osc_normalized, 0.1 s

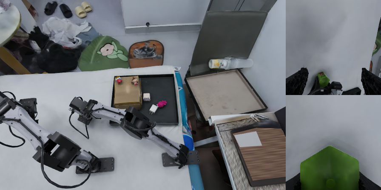R 274 299 20, 18 41 -89, 89 -45 -3, 48. L 238 476 227, 40 18 -90, 91 4 42, 78. Camera -111 -38 959, 48 -2 -88, -8 -100 -2

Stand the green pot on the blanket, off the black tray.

[0.000, 0.000, 0.017, 0.000, 0.000, 0.000, 0.06, 0.000, 0.000, 0.000, 0.000, 0.000, 0.000, -0.66]
